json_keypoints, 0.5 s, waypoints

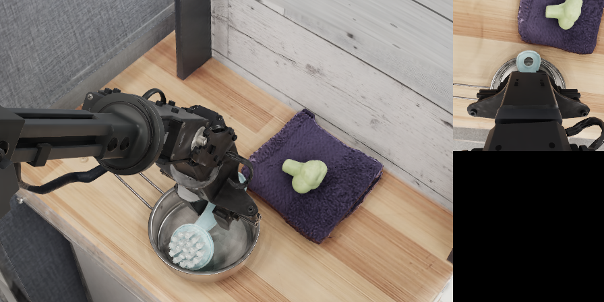R 284 45 35, 26 2 -97, 15 -99 2, 24. Camera 39 -194 600, 43 39 -81, 68 -74 0
{"arm": {"points": [253.5, 43.4, 150.9, 281.0, 67.3, 34.4, 287.8, 23.4, 35.5]}}

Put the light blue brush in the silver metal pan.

{"arm": {"points": [253.5, 46.1, 150.9, 282.5, 58.1, 34.6, 286.0, 38.5, 35.2]}}
